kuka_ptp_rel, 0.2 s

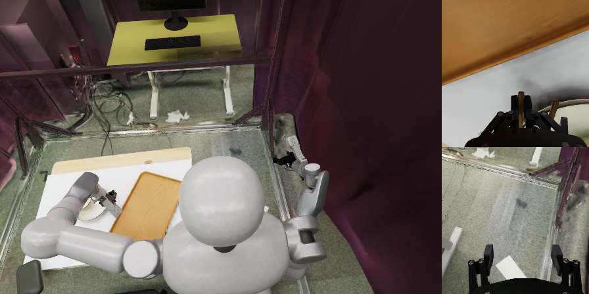R joints -2 9 25 -116 -27 53 61, 462 -329 162, 77 22 -60, 27 -96 -1, 69. L joints 74 111 -31 -72 24 -38 -26, 375 531 36, 13 -4 -99, -65 75 -12, 6. Camera -161 12 1260, 54 -4 -84, -11 -99 -2

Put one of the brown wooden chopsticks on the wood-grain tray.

L: PTP_REL {A1 0.03, A2 0.02, A3 0.01, A4 0.05, A5 -0.20, A6 0.05, A7 -0.04}
L: GRIP(0.0)
